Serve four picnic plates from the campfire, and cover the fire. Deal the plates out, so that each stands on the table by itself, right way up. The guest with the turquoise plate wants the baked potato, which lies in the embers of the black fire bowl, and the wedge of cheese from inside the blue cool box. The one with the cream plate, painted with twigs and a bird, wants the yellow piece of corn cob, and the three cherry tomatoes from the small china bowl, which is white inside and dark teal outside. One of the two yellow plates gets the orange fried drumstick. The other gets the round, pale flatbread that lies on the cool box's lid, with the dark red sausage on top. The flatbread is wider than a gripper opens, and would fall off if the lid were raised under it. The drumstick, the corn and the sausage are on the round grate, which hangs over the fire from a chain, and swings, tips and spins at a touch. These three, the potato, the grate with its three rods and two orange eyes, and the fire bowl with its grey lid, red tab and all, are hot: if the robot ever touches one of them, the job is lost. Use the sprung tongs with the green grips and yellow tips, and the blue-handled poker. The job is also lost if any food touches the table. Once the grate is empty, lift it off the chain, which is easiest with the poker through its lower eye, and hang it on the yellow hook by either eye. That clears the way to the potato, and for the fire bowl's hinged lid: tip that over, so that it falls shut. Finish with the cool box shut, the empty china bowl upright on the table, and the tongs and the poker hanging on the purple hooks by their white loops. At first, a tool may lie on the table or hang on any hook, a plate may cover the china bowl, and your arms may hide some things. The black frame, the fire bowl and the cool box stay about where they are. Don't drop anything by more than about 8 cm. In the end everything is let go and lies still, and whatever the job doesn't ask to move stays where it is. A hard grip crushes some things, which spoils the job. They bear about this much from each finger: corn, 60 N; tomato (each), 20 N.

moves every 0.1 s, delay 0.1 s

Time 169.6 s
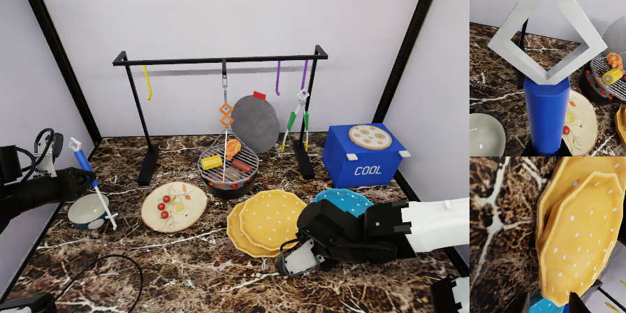C540 R537645342474579556452439563035 L411611367534544583592469478018

R503506500 L495466518533506523500
R503505500 L497473514527505518500
R502504500 L498480510521504513500
R501503500 L499485507515503509500
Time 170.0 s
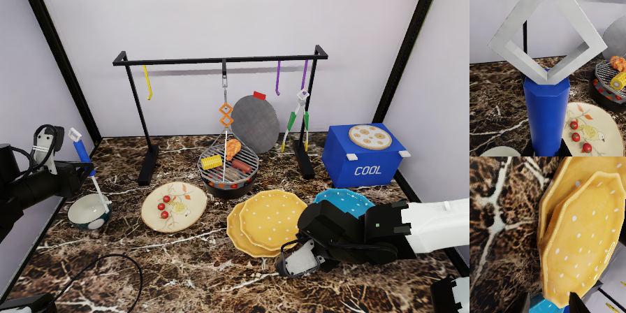C540 R537646342474579556451440563035 L409606371533533589594490469018

L499488505511502506500
L500489504510501504500
L500489504509501502500
L499489504508501502500
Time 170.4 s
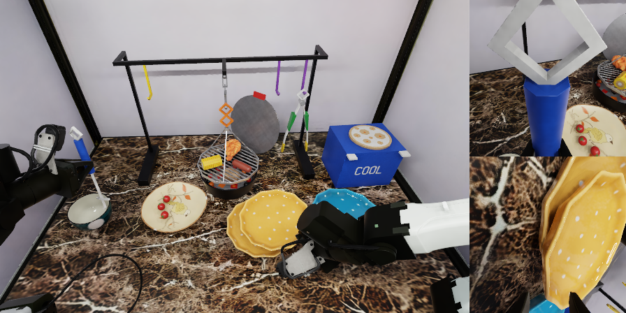C540 R537647342475579556451440563035 L409605372533530590594496467018

L499490503508501502500
L500491503507501502500
L501492502506501501500
L501492502505501500500
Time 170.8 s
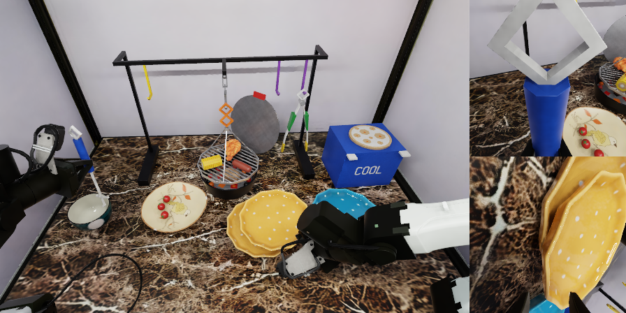C540 R537647342475579556451440563035 L409605372532528590594499467018

L501492501504501500500
L501495500
hold
hold
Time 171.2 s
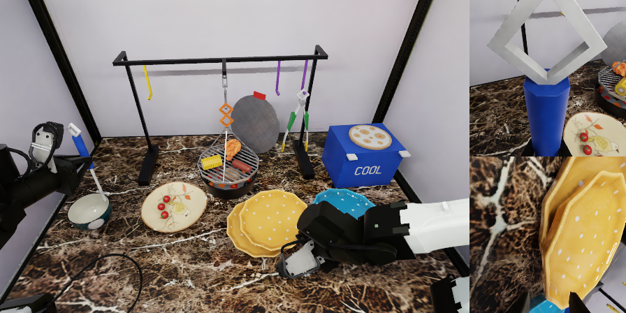C540 R537647342475579556451440563035 L409603373533524591594500466018

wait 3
L500502500
L500502500
R499504503 L500502500
R498508506 L500502500
R497510508 L500502500
R496510507 L500502500
